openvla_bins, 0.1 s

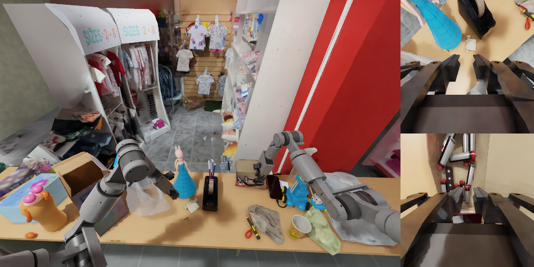R 339 256 960, 0 67 75, 10 -74 66, 19. L -117 256 701, 23 62 75, 71 42 -56, 26. Base. Camera 814, 0 -81 -58

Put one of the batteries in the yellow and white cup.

128 129 128 128 128 128 60 128 128 128 128 128 128 97 128 128 128
